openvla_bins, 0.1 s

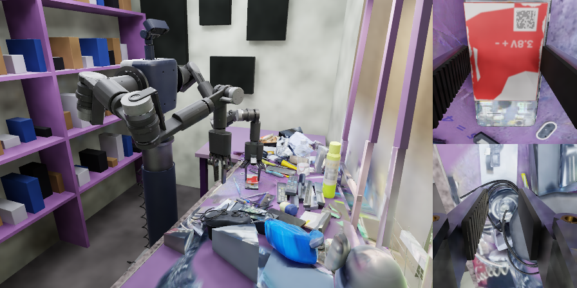R 15 136 1058, 1 94 34, 81 19 -55, 26. L 183 177 1379, -1 94 34, -99 -5 10, 56. Camera 664, 0 -94 -34

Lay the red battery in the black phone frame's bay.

128 128 128 128 128 128 96 128 129 128 128 128 128 182
